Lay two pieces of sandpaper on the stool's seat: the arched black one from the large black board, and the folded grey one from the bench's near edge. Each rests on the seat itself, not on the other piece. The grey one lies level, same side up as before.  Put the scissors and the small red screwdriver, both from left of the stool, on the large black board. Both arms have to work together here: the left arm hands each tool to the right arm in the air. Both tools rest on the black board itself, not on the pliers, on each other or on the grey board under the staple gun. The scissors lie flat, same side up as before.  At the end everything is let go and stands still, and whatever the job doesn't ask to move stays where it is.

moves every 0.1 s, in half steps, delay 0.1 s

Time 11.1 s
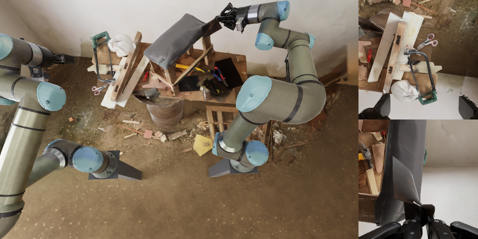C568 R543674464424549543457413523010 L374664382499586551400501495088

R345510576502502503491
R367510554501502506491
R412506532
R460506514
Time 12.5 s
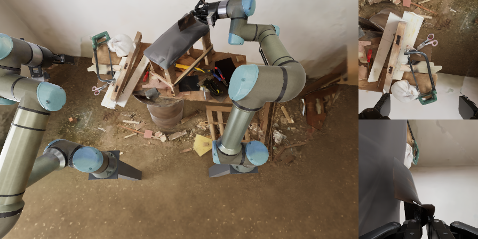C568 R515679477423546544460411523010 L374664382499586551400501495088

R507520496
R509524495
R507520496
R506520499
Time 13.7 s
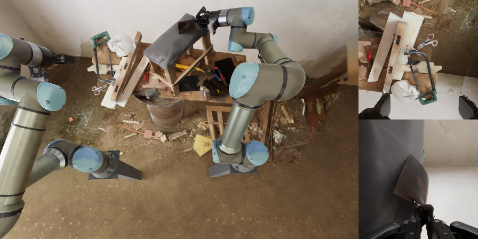C568 R517689476423546544460411523010 L374664382499586551400501495088

R502504499501500502529
R500502500500500500528
R500502500500500500516
hold
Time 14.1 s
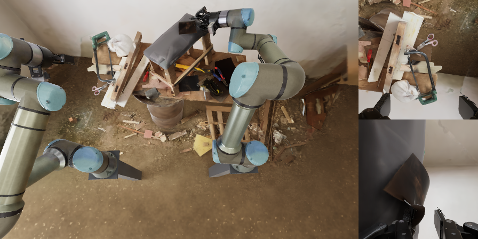C568 R517690476423545544461411523036 L374664382499586551400501495088

hold
R510502494
R519500489
R526496485
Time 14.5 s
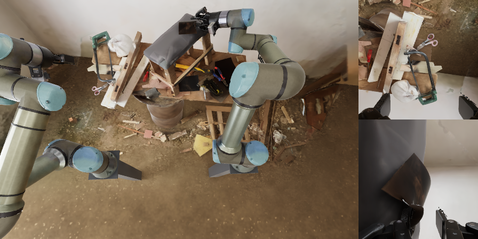C568 R518690475423545544461411523038 L374664382499586551400501495088

R524492486
R517496490
R516496491
R514496492
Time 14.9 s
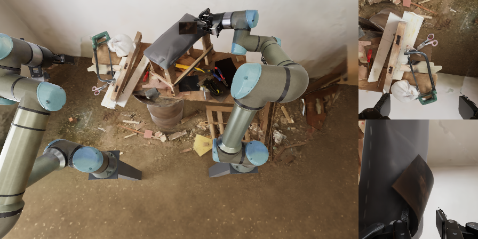C568 R522690473423545544461411523038 L374664382499586551400501495088

R516494491
R514492492
R514492492
R514490492
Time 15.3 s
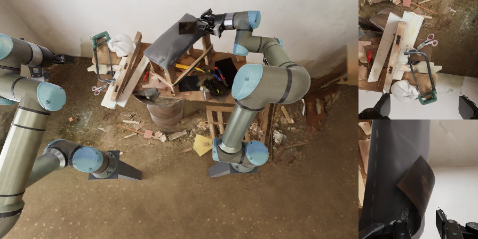C568 R525690472423545544461411523038 L374664382499586551400501495088

R512492493
R512484493
R512478493
R512470493
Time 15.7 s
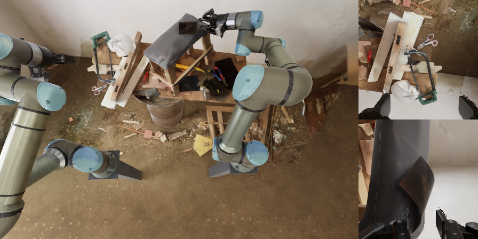C568 R527688470423545544461411523038 L374664382499586551400501495088

R510468494
R505478497
R502488499
R500496500
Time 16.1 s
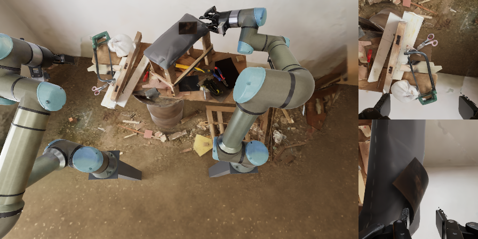C568 R528684470423545544461411523038 L374664382499586551400501495088

R500496500
R500496500
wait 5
L500504504
L502516515498506504500
L504534530494512506500
L503552545490520510500
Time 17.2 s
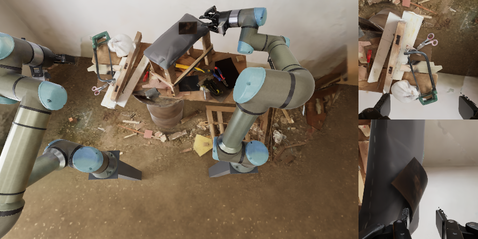C568 R528684470423545544461411522038 L375665384499586550400500497088

L501570557486524512500
L497588566485530513500
L493608571482534513500
L488624572482538513500
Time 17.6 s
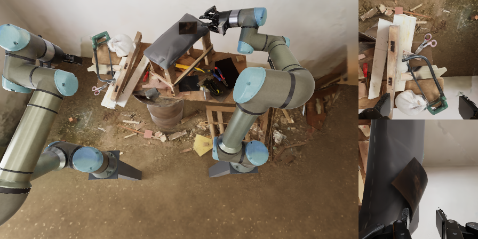C568 R528684470423545544461411522038 L374678394499590543401493514088

L483638570482540513500
L476648562483542510500
L469656555481544507500
L467662542482544506500
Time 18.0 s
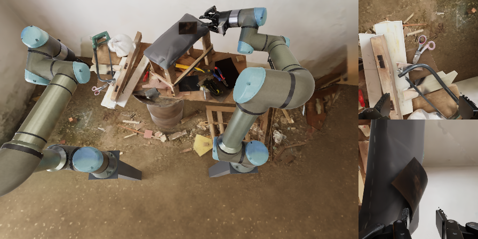C568 R528684470423545544461411522038 L371704407503595532409489540088

L462664531483544503500
L462662518487542501500
L463656508487540498500
L467646498489538497500
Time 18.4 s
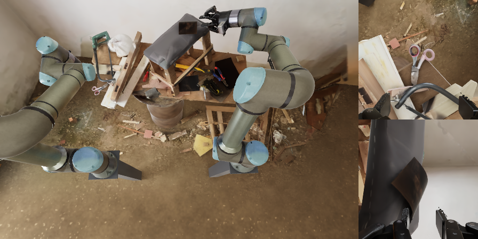C568 R528684470423545544461411522038 L364733412508597521424493564088

L469632490491534496500
L473614485493530495500
L479592484495524496500
L485568486498518497500
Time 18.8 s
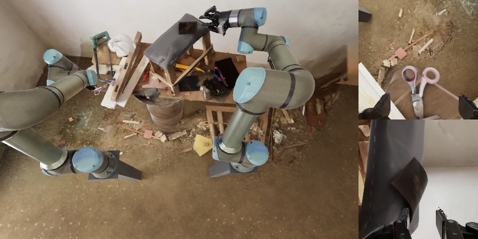C568 R528684470423545544461411522038 L359757411514598513439498579088

L491542492499510498500
L495518496
L499504498
hold
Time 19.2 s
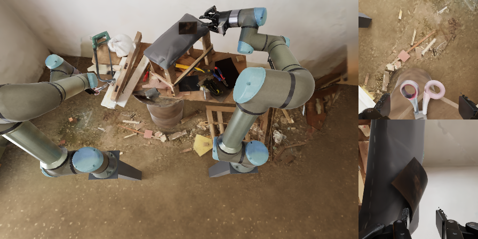C568 R528684470423545544461411522038 L357764409516598511444500583088

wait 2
L503510501
L505522501
L506532503
L506532503
L506528503
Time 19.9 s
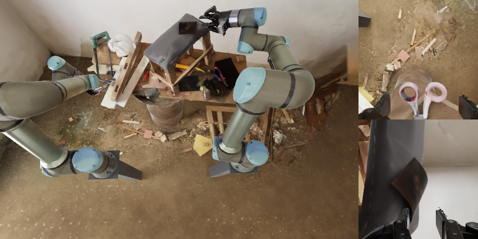C568 R528684470423545544461411522038 L358768410516598511444500583088

L506526503
L504522502
L503518501
L503514501
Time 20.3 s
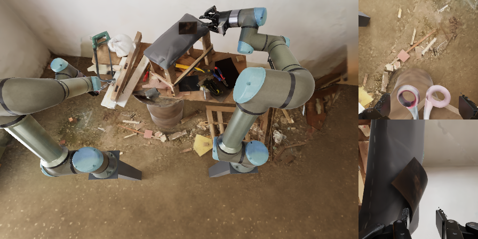C568 R528684470423545544461411522038 L359772410516598511444500583088

L503514501
L503512501
L503512501
L501508502
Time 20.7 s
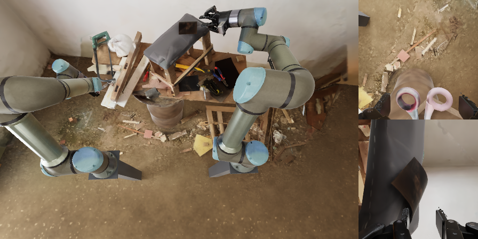C568 R528684470423545544461411522038 L359774410516598511444500583088

L500506500
L500502500500500500460
L500500500500500500460
L500500500500500500460
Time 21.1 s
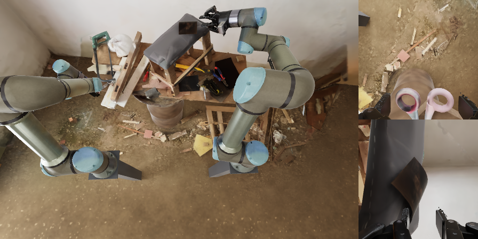C568 R528684470423545544461411522038 L359774410516598511444500583081

L500500500500500500460
L500498500498500504460
L500494500493500508460
L495496491493506508490
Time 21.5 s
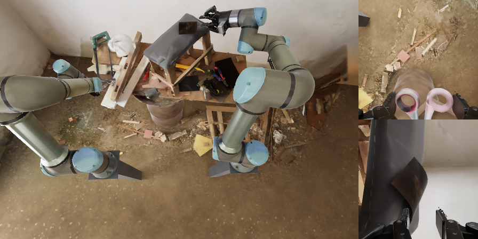C568 R528684470423545544461411522038 L359774410515598510444500583075

L494496485497510506490
L490498478498512504490
L490498478498510504490
L484500477498506504490
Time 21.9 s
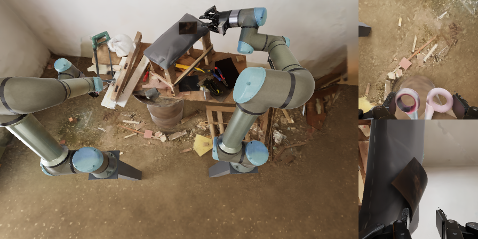C568 R528684470423545544461411522038 L358774408512599507449500586075

L478500478497502506490
L483498487
L483498487
L482496485498500504490
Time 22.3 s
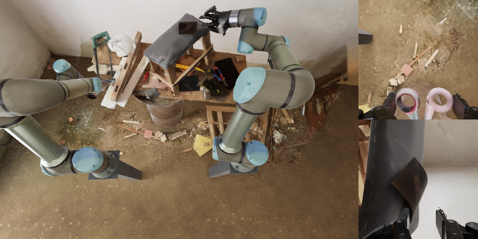C568 R528684470423545544461411522038 L355774404509600505450500587075

L483496487
L486492487
L483486487
L487488489
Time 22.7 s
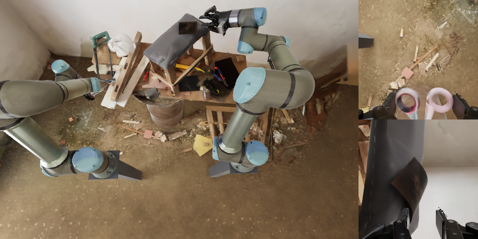C568 R528684470423545544461411522038 L352773402507600503450501587075

L487486489
L486484487
L487486489
L488484491
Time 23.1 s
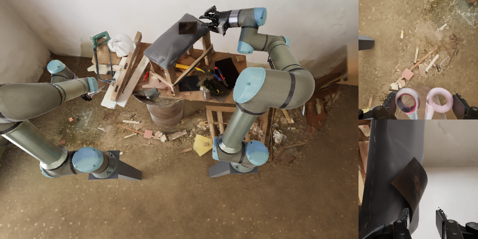C568 R528684470423545544461411522038 L349771399507600503450501587075

L490482490
L491482492
L492482493
L492478493
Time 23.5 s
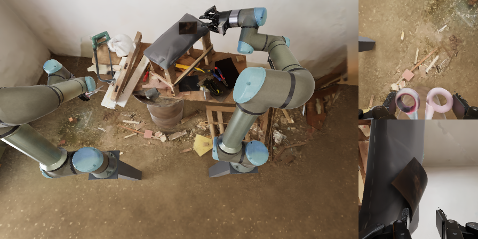C568 R528684470423545544461411522038 L348768398507600503450501587075

L493480495
L494478497
L494474497
L495476499
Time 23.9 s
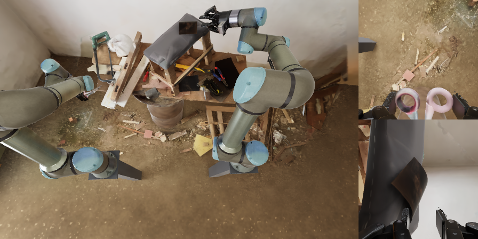C568 R528684470423545544461411522038 L346765396507600503450501587075

L497478499
L497474499
L497476499
L498488501
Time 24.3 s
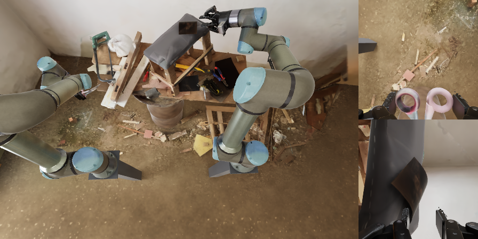C568 R528684470423545544461411522038 L346760396507600503450501587075

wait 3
R501500497
R500500493502498496500
R500498484505496493500
R498498473509494488500
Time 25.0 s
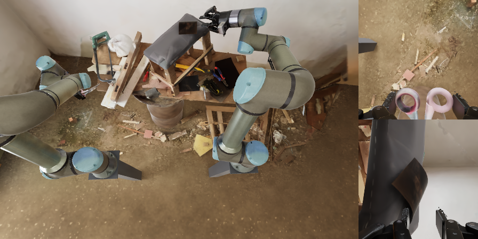C568 R528684469423546544460411521038 L345759396507600503450501587075

R497498463510492485500
R496500454512490481500
R496500445515486478500
R497502435517484477500
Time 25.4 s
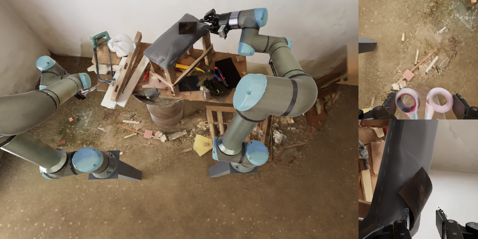C568 R528683462425550544450415513038 L345759396507600503450501587075

R496504426519480473500
R499508418519480473500
R497512411521476469500
R500516403520474467500
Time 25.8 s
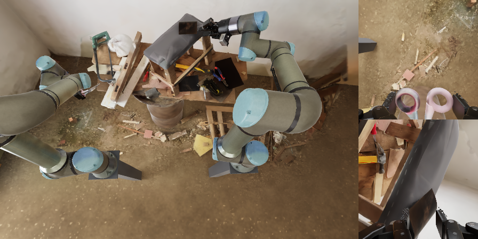C568 R528684448430558541435424496038 L345759396507600504450501587075

R499520399522470466500
R502524392520468467500
R504530387519464466500
R505532384519462466500
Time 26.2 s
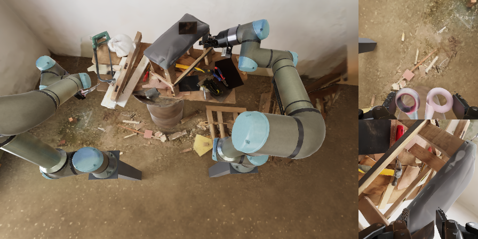C568 R529688429435567537424441473038 L345759396507600504450500587075

R504538380519460466500
R506542379519460468500
R508546378516458468500
R512548380516456468500
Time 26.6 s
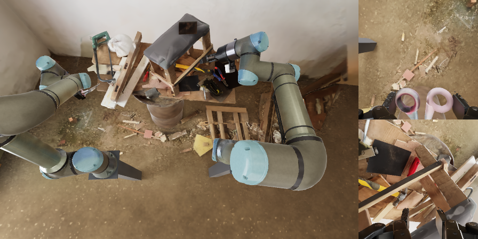C568 R530695407442576530423463448038 L345759396507600504450500587075

R513552382515456470500
R514554384515456473500
R512554389511456475500
R512552394509456476500
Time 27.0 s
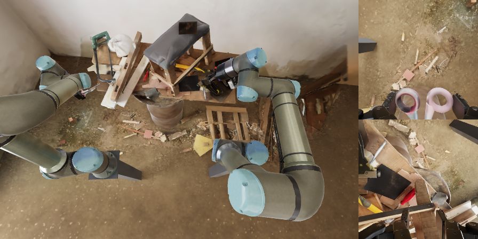C568 R533705386450584523436482425038 L345759396507600504450500587075

R514552400509458479500
R513550407508460482500
R514548416506464483500
R513544426504466484500
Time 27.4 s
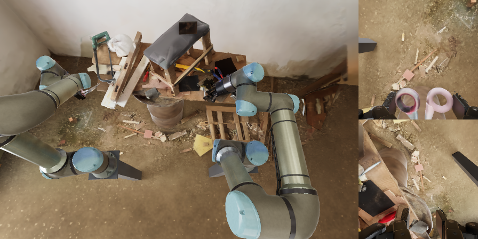C568 R535714368457589515457494410038 L345759396507600504450500587075

R513540435504470486500
R510534446504474491500
R507528457503480494500
R505520469501484495500
